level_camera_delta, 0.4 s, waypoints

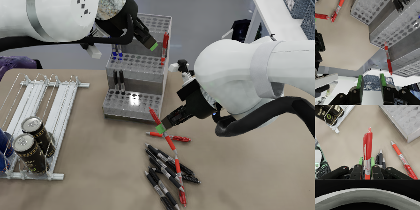R 28 585 419, -64 76 0, 54 45 71, 13. L -10 423 570, 49 82 31, -53 0 85, 34. Camera 719, 2 76 65, 100 -2 0

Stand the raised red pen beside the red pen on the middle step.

R476469500525478537487 L474503425500505500501
